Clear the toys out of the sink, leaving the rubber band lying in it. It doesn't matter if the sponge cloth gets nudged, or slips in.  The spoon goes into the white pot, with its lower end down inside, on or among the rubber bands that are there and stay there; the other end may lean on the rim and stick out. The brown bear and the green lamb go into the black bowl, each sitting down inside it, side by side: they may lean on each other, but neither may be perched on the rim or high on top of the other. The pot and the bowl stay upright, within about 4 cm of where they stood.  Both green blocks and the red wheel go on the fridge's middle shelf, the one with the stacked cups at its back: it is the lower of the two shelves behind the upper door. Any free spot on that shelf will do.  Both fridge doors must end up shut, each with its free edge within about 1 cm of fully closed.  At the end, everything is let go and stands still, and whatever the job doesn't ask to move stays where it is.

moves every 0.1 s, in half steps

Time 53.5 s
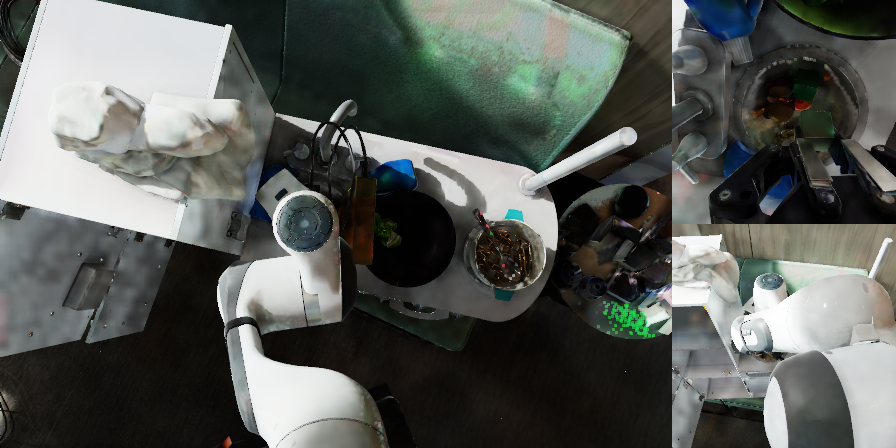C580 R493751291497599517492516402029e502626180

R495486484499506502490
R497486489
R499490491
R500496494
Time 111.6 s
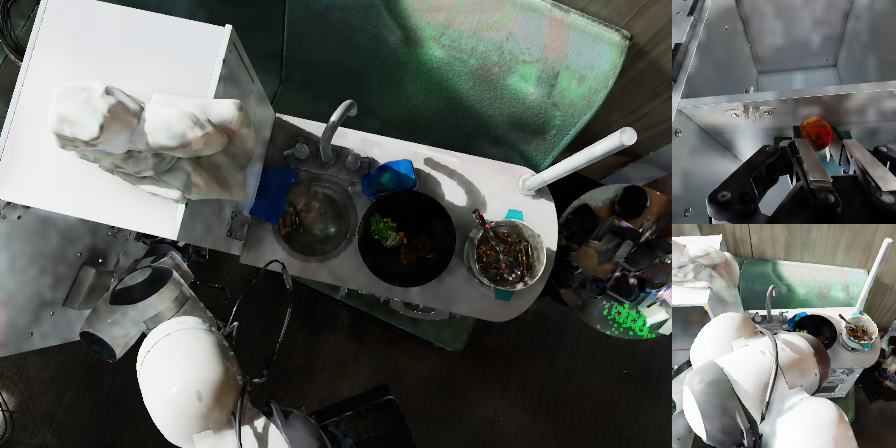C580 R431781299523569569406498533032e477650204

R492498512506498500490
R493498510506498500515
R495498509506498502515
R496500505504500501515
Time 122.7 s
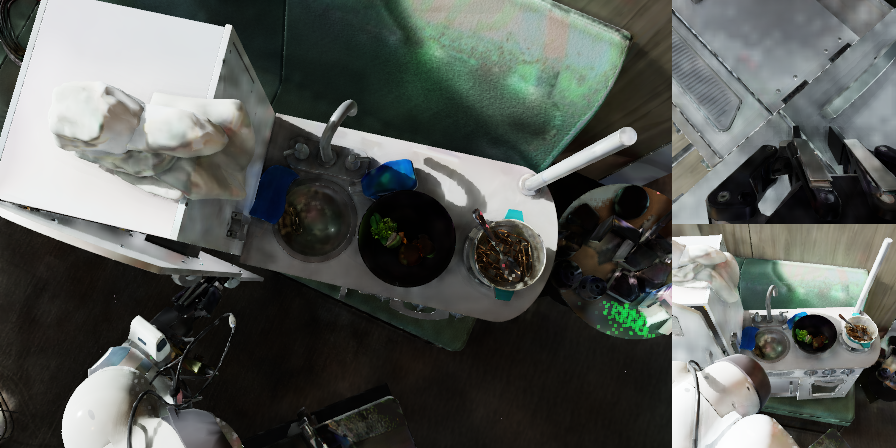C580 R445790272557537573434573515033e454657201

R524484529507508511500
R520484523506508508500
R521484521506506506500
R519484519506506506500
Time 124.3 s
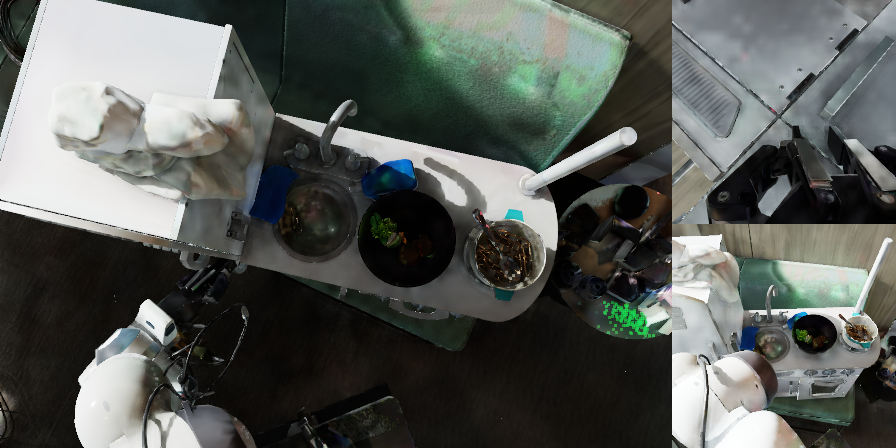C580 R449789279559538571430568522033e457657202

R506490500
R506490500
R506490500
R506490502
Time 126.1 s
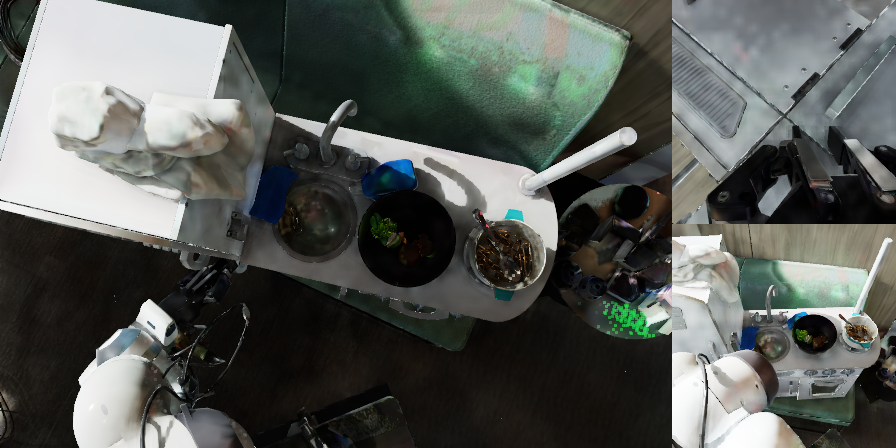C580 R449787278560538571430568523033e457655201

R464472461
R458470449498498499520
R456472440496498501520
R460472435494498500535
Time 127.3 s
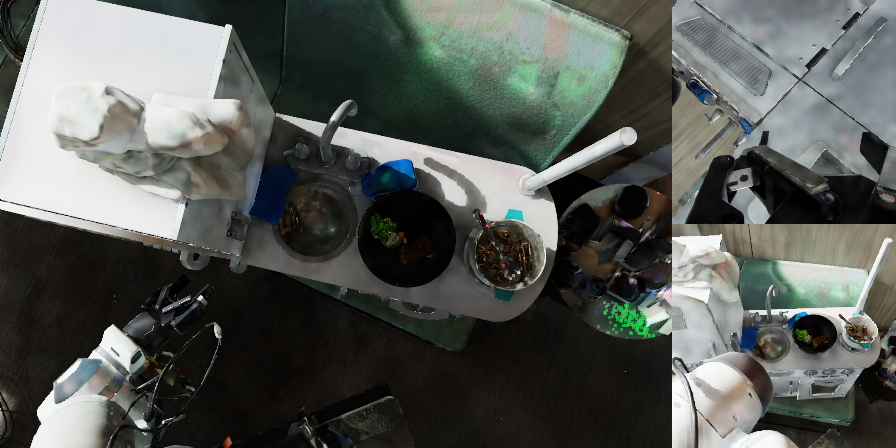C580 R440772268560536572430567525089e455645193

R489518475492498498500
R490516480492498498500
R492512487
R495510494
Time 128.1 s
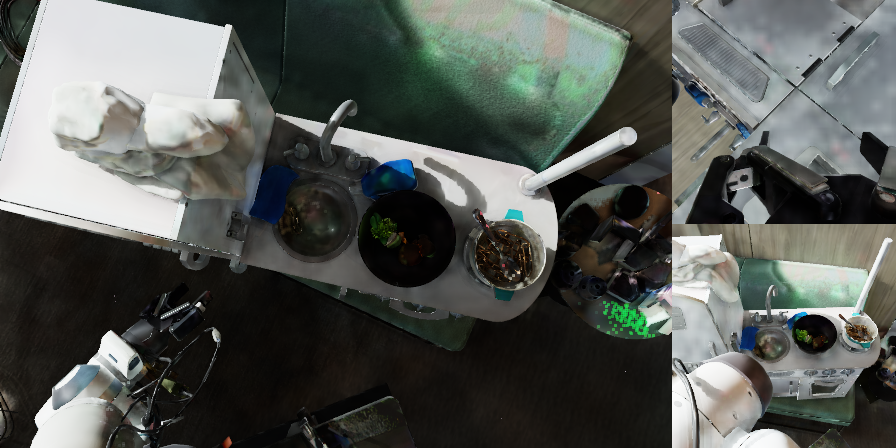C580 R439774265560537571431569522089e455645193

R497502503
R494500505
R494500505
R497500503
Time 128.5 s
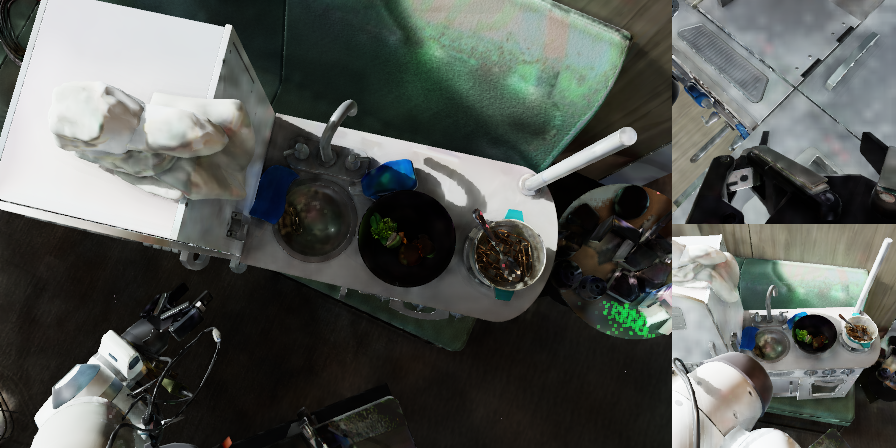C580 R439774265560538571431569522089e455645193

hold
hold
hold
hold
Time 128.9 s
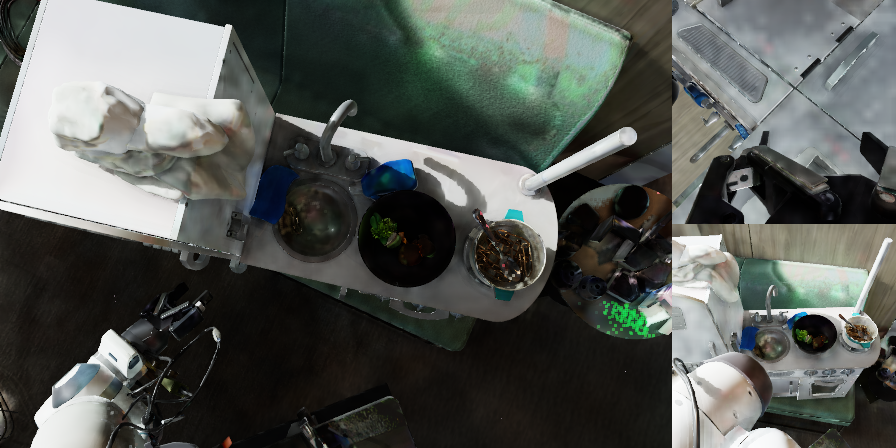C580 R439774265560538571431569522089e455646193

hold
hold
hold
hold
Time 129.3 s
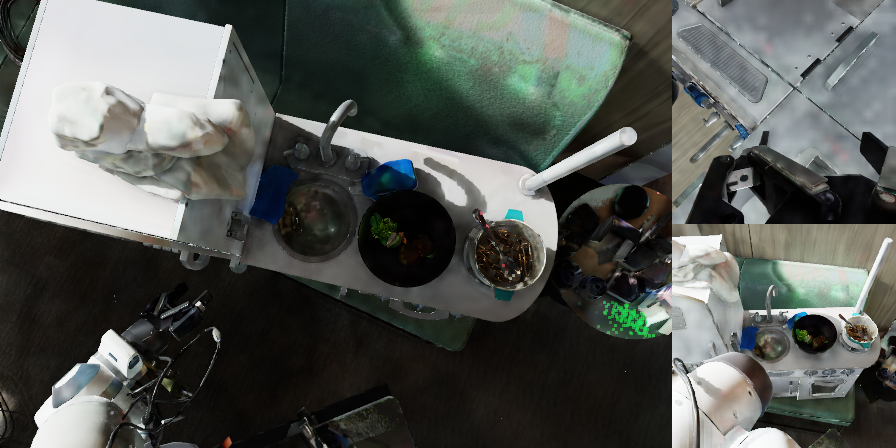C580 R439774265560538571431569522089e455646193

hold
hold
hold
hold
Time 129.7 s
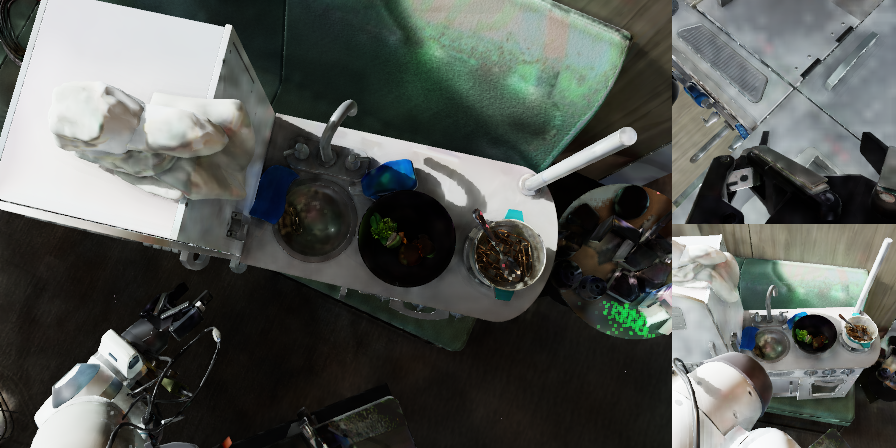C580 R439774265560538571431569522089e455646193

done
